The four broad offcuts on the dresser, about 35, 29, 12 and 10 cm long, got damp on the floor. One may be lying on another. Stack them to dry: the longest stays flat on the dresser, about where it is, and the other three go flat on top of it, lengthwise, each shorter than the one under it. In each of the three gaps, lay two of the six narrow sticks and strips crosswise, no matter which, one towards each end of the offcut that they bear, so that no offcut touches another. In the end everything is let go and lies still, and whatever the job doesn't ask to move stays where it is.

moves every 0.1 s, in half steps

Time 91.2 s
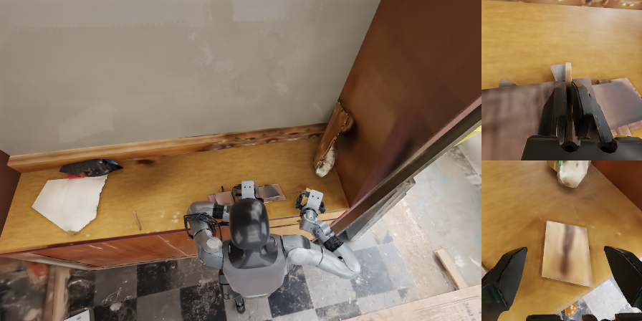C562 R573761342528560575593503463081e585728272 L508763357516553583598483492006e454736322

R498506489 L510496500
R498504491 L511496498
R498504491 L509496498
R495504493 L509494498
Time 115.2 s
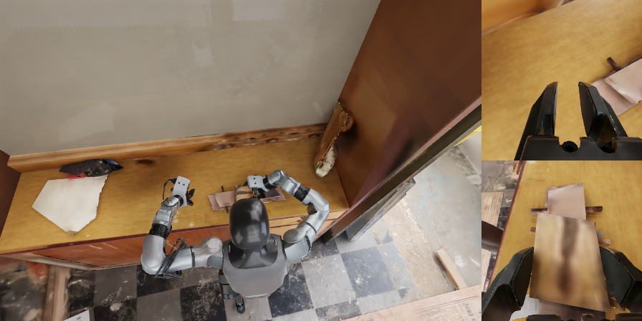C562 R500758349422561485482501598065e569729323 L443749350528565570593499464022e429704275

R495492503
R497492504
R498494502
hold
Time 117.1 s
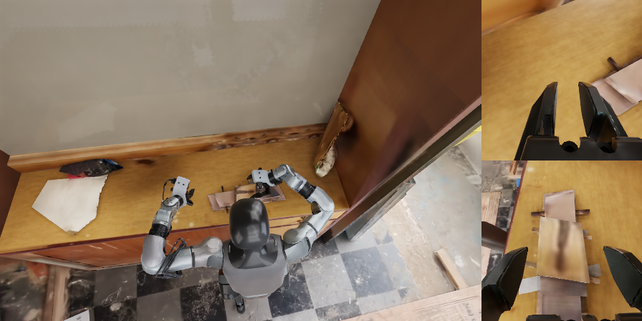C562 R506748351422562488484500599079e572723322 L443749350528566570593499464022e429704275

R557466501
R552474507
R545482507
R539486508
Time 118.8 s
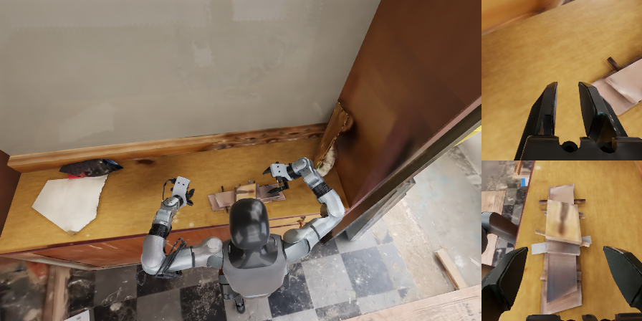C562 R521740353422561486483500598079e577718316 L443749350528566570593499464022e429704275

hold
hold
hold
hold
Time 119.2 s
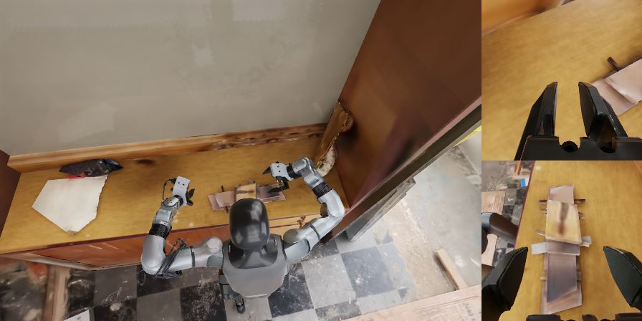C562 R521740353422561486483500598079e577718316 L443749350528566570593499464022e429704275

hold
hold
hold
hold
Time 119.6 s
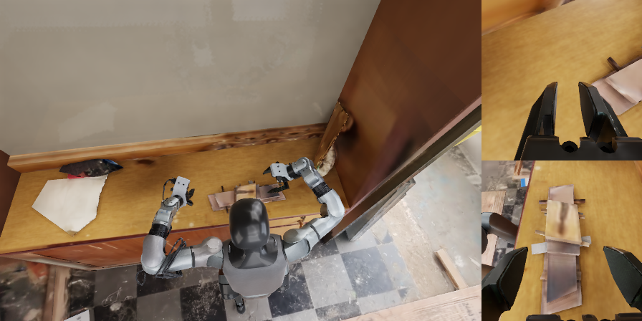C562 R521740353422561486483500598079e577718316 L443749350528566570593499464022e429704275

hold
hold
hold
hold
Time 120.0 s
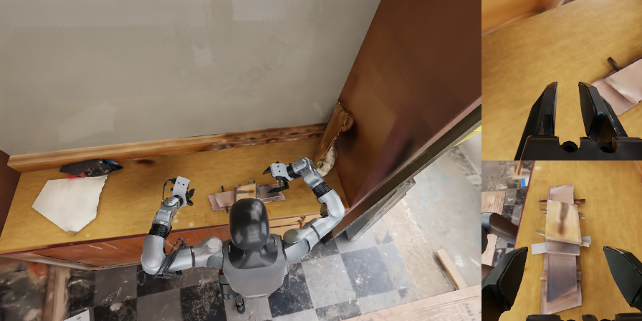C562 R521740353422561486483500598079e577718316 L443749350528566570593499464022e429704275

done
